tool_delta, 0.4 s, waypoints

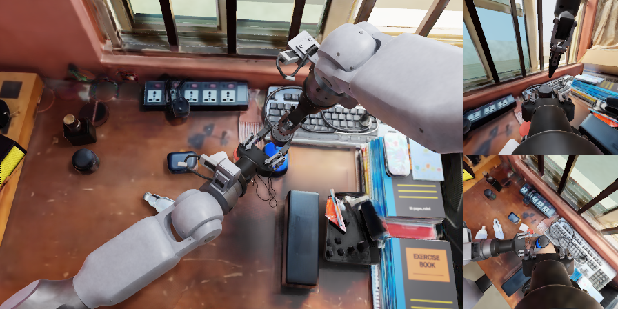R 128 785 402, -15 98 15, 71 0 70, 63. L 112 858 409, 61 31 73, 77 0 -64, 51. Camera 989, 0 92 39, 100 0 0

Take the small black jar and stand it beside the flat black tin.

R500500500500500500502 L501372503532501492486
